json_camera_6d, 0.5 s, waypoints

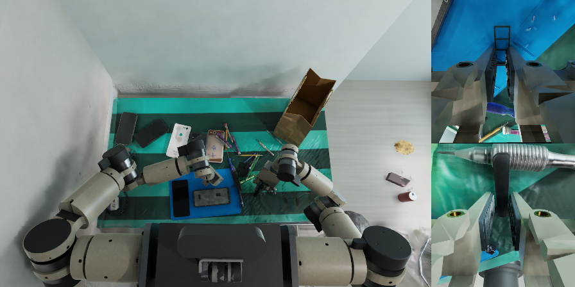R 186 199 1200, -21 56 80, 81 57 -18, 13. L 6 142 1219, 15 14 98, -69 -69 21, 8. Camera 1226, 1 -30 -95
{"right": {"position": [0.186, 0.199, 1.200], "rotation": [0.552, -0.607, 0.571, 0.805, 0.565, -0.178], "gripper": 0.013}, "left": {"position": [0.006, 0.142, 1.219], "rotation": [-0.708, 0.706, 0.008, -0.690, -0.694, 0.208], "gripper": 0.008}}

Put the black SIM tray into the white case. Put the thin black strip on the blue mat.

{"right": {"position": [0.186, 0.197, 1.193], "rotation": [0.551, -0.608, 0.571, 0.806, 0.564, -0.177], "gripper": 0.000}, "left": {"position": [0.005, 0.139, 1.212], "rotation": [-0.709, 0.706, 0.007, -0.689, -0.694, 0.207], "gripper": 0.000}}
